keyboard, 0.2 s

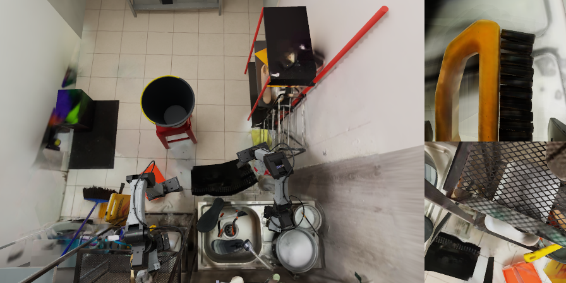R -248 1073 -271, 18 89 -43, -93 1 -37, 98. L 361 1355 -158, 0 94 -35, -98 8 20, 79. Camera 1382, 0 98 22, 100 0 0

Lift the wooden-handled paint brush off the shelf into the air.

R> a9 f1 s5 e1 x1 L> r15 w2
